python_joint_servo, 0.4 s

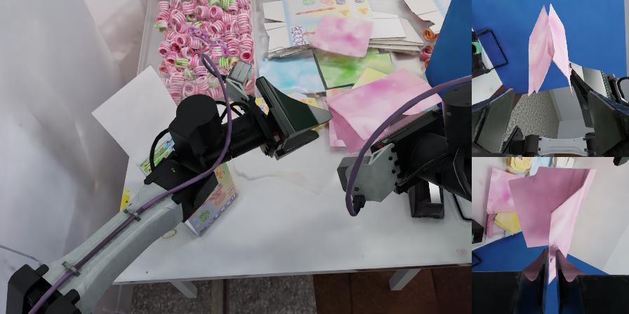R joints 28 78 94 -49 -4 -93, 357 -148 369, 70 46 -54, 45 30 84, 9. L joints -29 93 76 16 31 -70, 372 -28 352, 51 -86 -1, -28 -17 94, 86. Camera -2 1 855, 52 16 -84, 9 -99 -13
right.servo_j([0.486, 1.362, 1.647, -0.857, -0.075, -1.622])
right.gripper.move(0.009)
left.servo_j([-0.511, 1.627, 1.331, 0.280, 0.534, -1.227])
left.gripper.move(0.086)

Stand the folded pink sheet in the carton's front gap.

right.gripper.move(0.000)
left.servo_j([-0.573, 1.766, 1.489, 0.263, 0.436, -1.273])
left.gripper.move(0.087)
